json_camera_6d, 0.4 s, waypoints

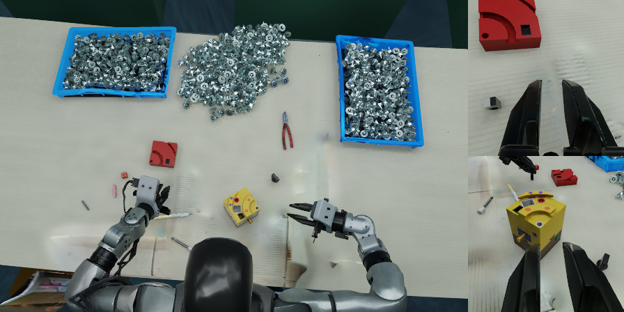R 149 138 1016, -89 -19 41, 32 -90 30, 17. L -195 89 1126, 32 -49 81, 94 25 -22, 17. Camera 1158, 1 -31 -95
{"right": {"position": [0.149, 0.138, 1.016], "rotation": [-0.313, -0.399, -0.862, 0.323, -0.898, 0.299], "gripper": 0.017}, "left": {"position": [-0.195, 0.089, 1.126], "rotation": [0.093, -0.838, -0.538, 0.943, 0.247, -0.222], "gripper": 0.017}}

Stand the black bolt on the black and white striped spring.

{"right": {"position": [0.149, 0.138, 1.016], "rotation": [-0.313, -0.399, -0.862, 0.321, -0.898, 0.300], "gripper": 0.016}, "left": {"position": [-0.251, 0.110, 1.127], "rotation": [0.067, -0.888, -0.454, 0.997, 0.080, -0.009], "gripper": 0.016}}
